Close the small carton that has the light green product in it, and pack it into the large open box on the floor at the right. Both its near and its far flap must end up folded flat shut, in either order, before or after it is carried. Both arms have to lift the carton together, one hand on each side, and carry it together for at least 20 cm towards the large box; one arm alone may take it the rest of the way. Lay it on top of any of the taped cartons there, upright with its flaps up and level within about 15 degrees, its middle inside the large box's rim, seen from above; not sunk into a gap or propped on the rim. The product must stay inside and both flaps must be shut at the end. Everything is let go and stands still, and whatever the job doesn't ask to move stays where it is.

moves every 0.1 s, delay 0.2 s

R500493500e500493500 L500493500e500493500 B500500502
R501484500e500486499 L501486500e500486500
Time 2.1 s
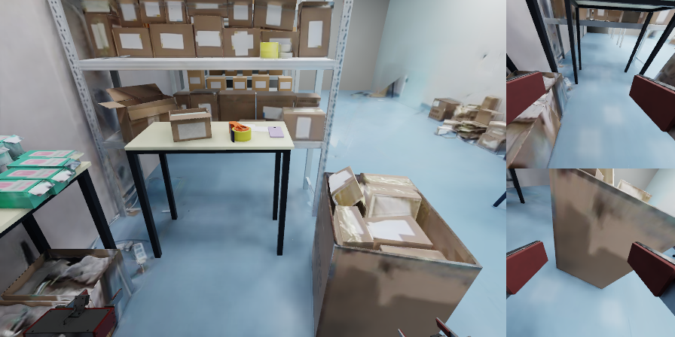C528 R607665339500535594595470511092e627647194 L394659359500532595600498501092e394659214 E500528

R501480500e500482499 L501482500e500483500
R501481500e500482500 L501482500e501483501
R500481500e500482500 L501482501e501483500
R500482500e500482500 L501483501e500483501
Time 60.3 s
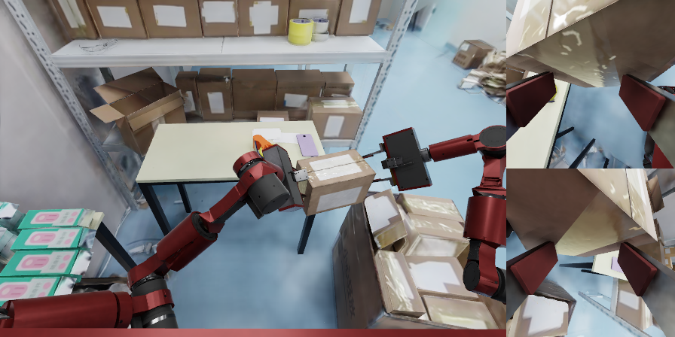C545 R583632381429564529478441578069e625631298 L533634368547573549524542413069e448627294 E500545

R498499499 L503498499 B481499494
R498499499 L503497499 B481499494
R498499499 L503498499 B488495491
R498499499 L503498499 B494490489
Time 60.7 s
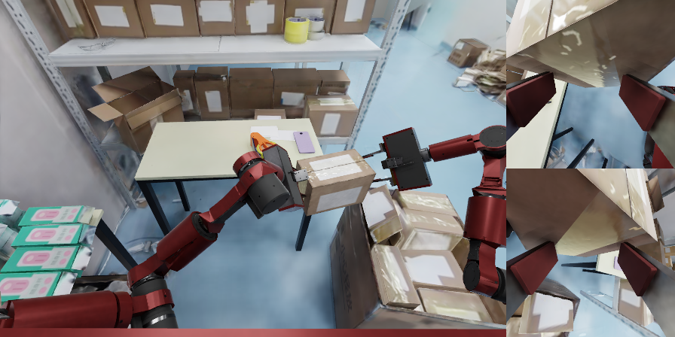C545 R583632381429564529478441578069e625631299 L533634368547573549524542413069e448627294 E500545

R498499499 L503497499 B500486487
R498499499 L503498499 B504482485
R498500499 L503498499 B505481484
R498500499 L503498499 B506481484
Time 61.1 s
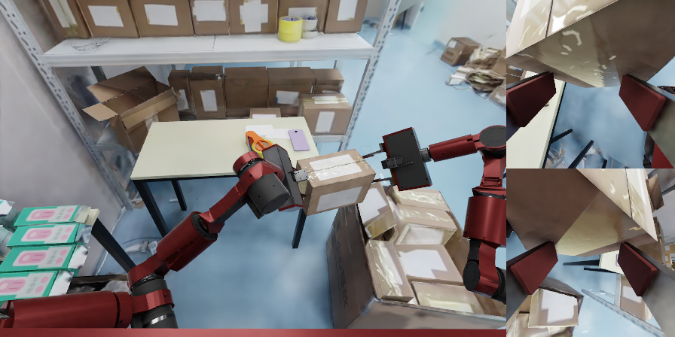C545 R583632381429564529478441578069e625631298 L533634368547573549524542413069e448627294 E500545

R498499499 L503498499 B506482484
R498499499 L503497499 B506482484
R498499499 L503498499 B506482484
R498499499 L503498499 B506482484
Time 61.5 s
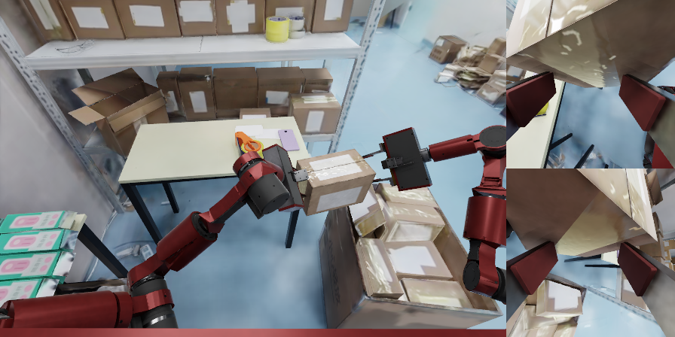C545 R583632381429564529478441578069e625631298 L533634368547573549524542413069e448627294 E500545

R498499499 L503498499 B506482484
R498499499 L503498499 B506482484
R498499499 L503498499 B507482484
R498499499 L503498500 B507482484
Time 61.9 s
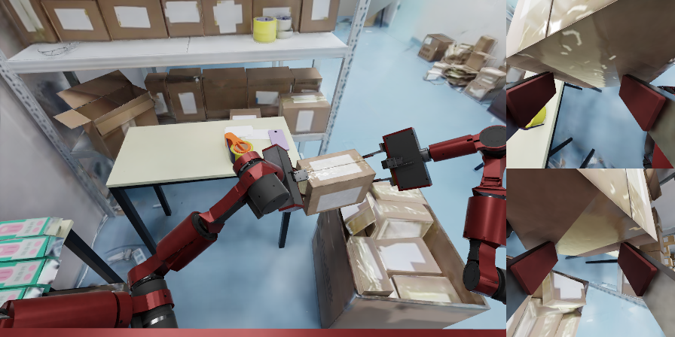C545 R583632381429564529478441578069e625631298 L533634368547573549524542413069e448627294 E500545

R498499499 L503498500 B507482484
R498499499 L503498499 B506481484
R498499499 L503497499 B506481484
R498499499 L503498499 B506481484
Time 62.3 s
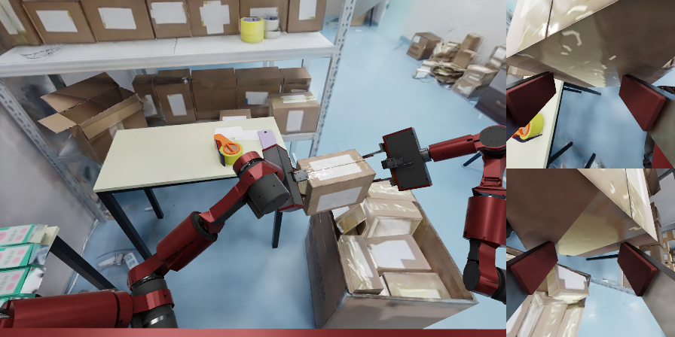C545 R583632381429564529478441578069e625631298 L533634368547574549524542413069e448627294 E500545

R498500499 L503498499 B506482484
R498500499 L503498499 B506482484
R498499499 L503498499 B506482484
R498499499 L503498499 B506482484
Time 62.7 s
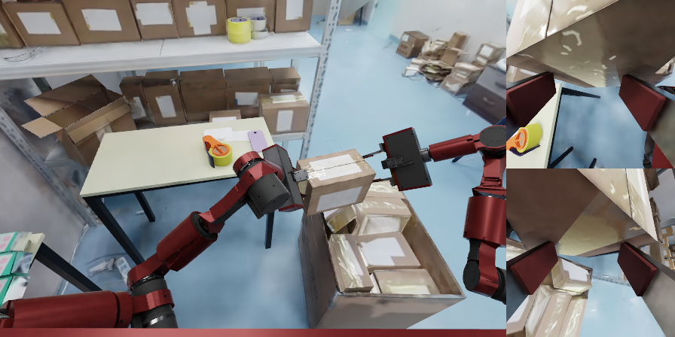C545 R583632381429564529478441578069e625631298 L533634368547573549524542413069e448627294 E500545

R498499499 L503498499 B507482484
R498499499 L503498499 B507482484
R498499499 L503497499 B507482484
R498499499 L503497499 B506482484
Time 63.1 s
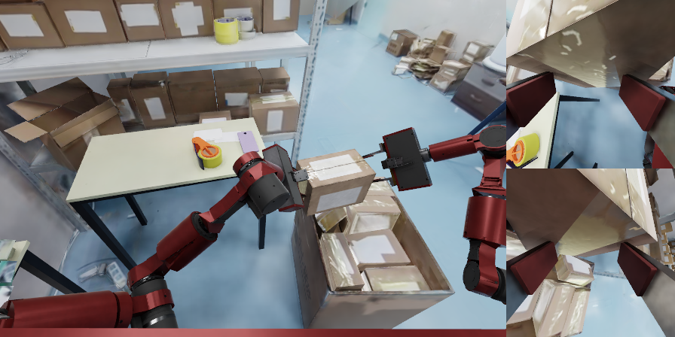C545 R583632381429564529478441578069e625631298 L533634368547573549524542413069e448627294 E500545

R498499500 L503498499 B506482484
R498499499 L503498499 B506482484
R498499499 L503498499 B506482484
R498499499 L503498499 B507482484
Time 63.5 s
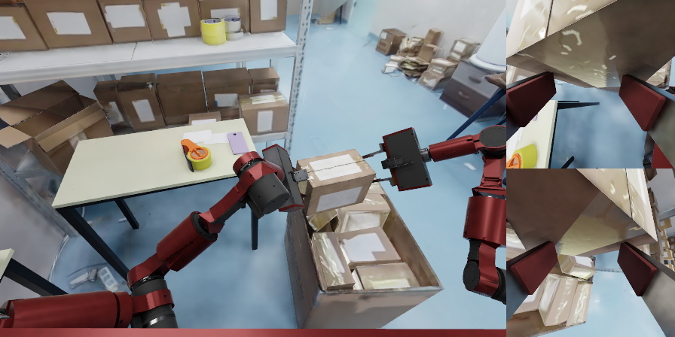C545 R583632381429564529478441578069e625631298 L533634368547573549524542413069e448627294 E500545

R498499499 L503498500 B507482484
R498499499 L503498500 B507482484
R498499499 L503498499 B506482484
R498499499 L503498499 B506482484
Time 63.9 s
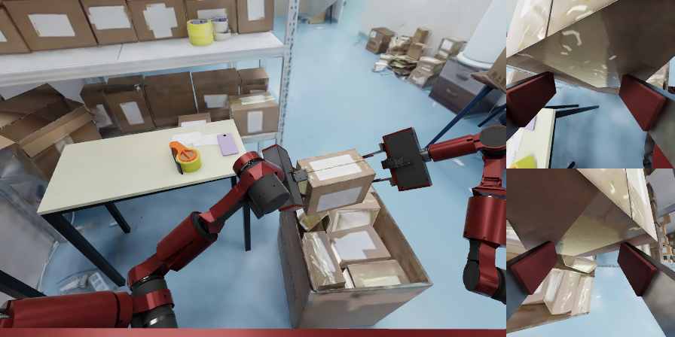C545 R583632381429564529478441578069e625631298 L533634368547574549524542413069e448627294 E500545

R498499499 L503498499 B506482484
R498499499 L503498499 B506481484
R498499499 L503497499 B506481484
R498499499 L503497499 B506481484
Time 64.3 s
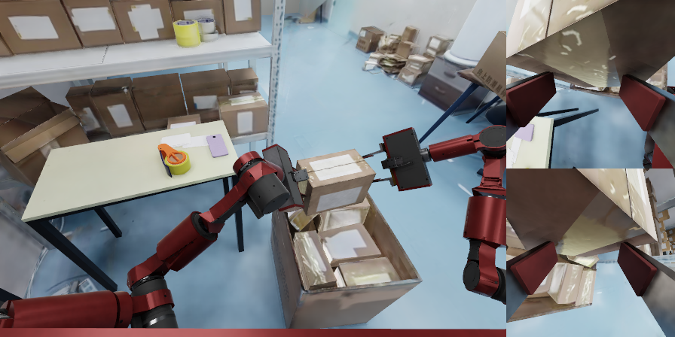C545 R583632381429564529478441578069e625631298 L533634368547574549524542413069e448627294 E500545

R498499499 L503498499 B506482484
R498499499 L503498499 B506482484
R498499499 L503498499 B506482484
R498499499 L503498499 B506482484
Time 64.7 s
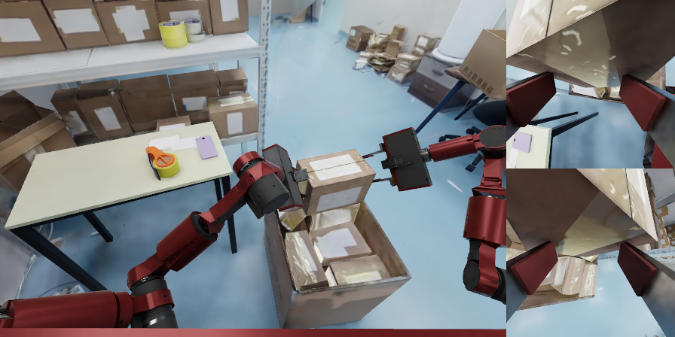C545 R583632381429564529478441578069e625631298 L533634368547573549524542413069e448627294 E500545

R498499499 L503498499 B506482484
R498499499 L503498500 B506482484
R498500499 L503497499 B505482484
R498500499 L503497499 B505481484
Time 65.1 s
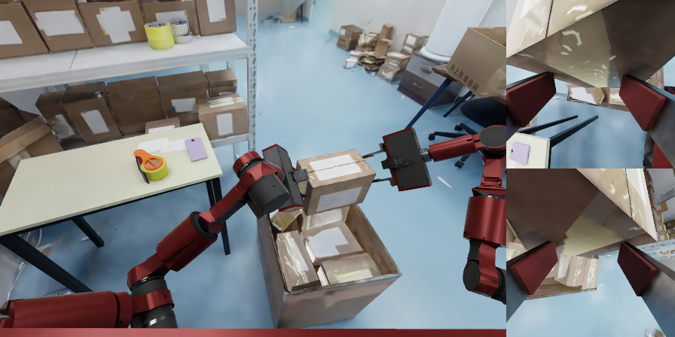C545 R583632381429564529478441578069e625631298 L533634368547573549524542413069e448627294 E500545

R498499499 L503498499 B505481485
R498499499 L503498499 B505481485
R498499499 L503498499 B505481484
R498499499 L503498499 B505481484
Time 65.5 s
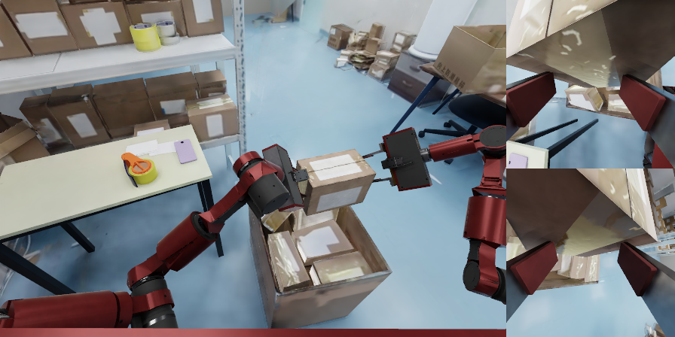C545 R583632381429564529478441578069e625631298 L533634368547573549524542413069e448627294 E500545

R498499499 L503498500 B505482484
R498499499 L503498500 B505482484
R498499499 L503498499 B505482484
R498499499 L503498499 B504486488
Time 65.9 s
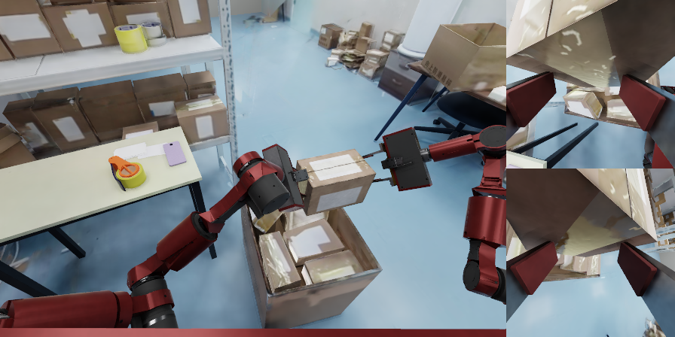C545 R583632381429564529478441578069e625631298 L533634368547574549524542413069e448627294 E500545

R498499499 L503498499 B502491493
R498499499 L503497499 B501495496
R498499499 L503498499
R498499499 L503498499
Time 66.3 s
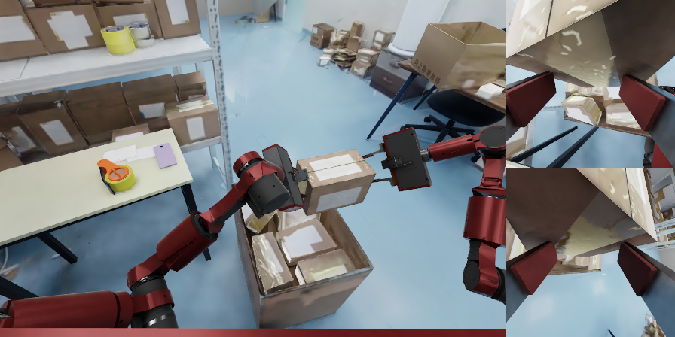C545 R583632381429564529478441578069e625631298 L533634368547573549524542413069e448627294 E500545

R498499499 L503497499
R498499499 L503498499
R498508499500500501500 L503507499
R499517499501500501500 L503515499502501499500
R499526498501500501500 L503525498
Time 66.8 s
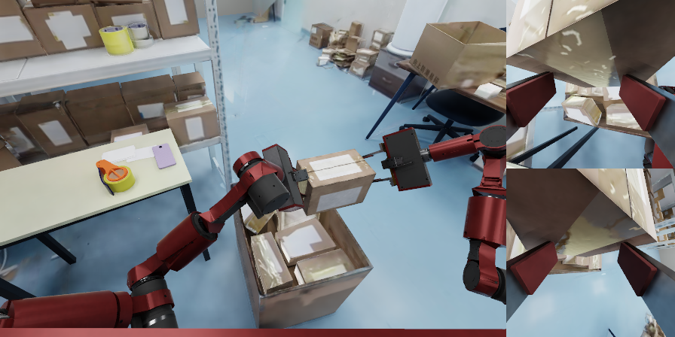C545 R583634381429564529478440577069e625633297 L533635368547573549524543413069e448628292 E500545

R499532497501500501500 L504531497502501500500e498517480
R499537497502500501500 L504536498e499518476
R500541497 L504541497502501500500
R499543497502500501500 L504543497503501500500
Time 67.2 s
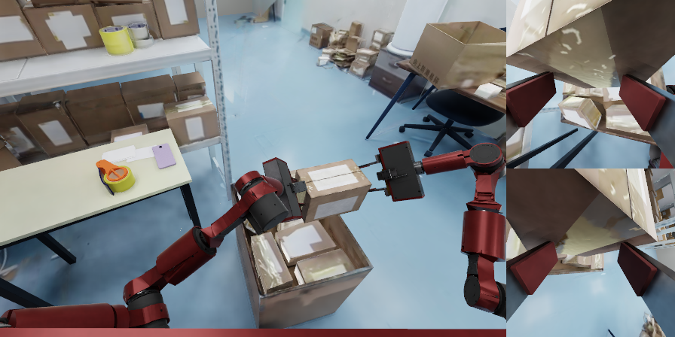C545 R584647381429563531479438576069e624638290 L534649367547572551523545414069e445634287 E500545

R499544497502500502500 L503544497503501500500
R498544497502500502500 L503543498503501500500e498514477
R498543498 L502542498e501512477
R497544498501500501500 L502544498502501500500
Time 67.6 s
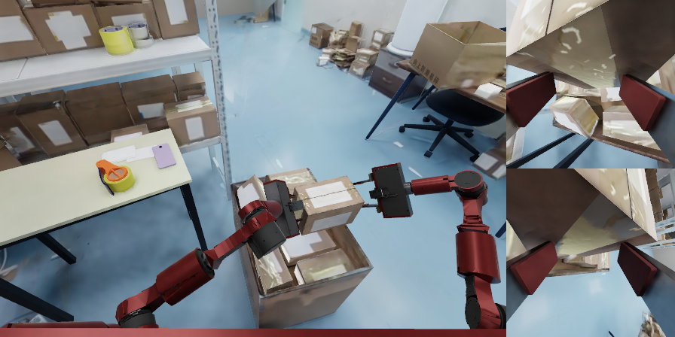C545 R584667380428560534480435573069e623643282 L534668367547570554523549416069e442640280 E500545

R497545498502500501500 L503546499503501500500
R497547499503500501500 L502547499503501500500
R497548499502500502500 L501547499503501500500
R497539498501500502500 L501538500503502501500
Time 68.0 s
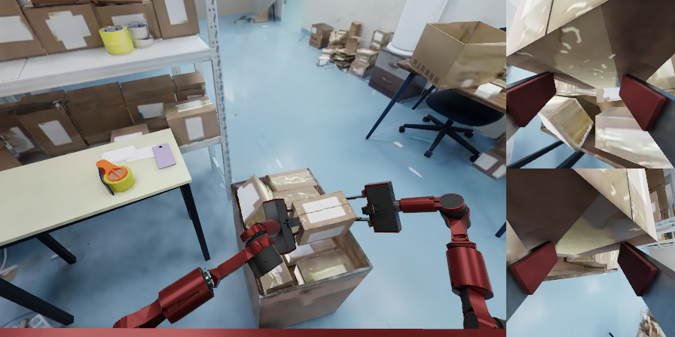C545 R585687380428559537480432570069e621646278 L534688367547568556523552417069e441644273 E500545

R497530498 L502530499503502501500e505500494
R497519500 L502520499e506499495
R498512500e505499500 L503511499
R498509500e507499499 L503507500
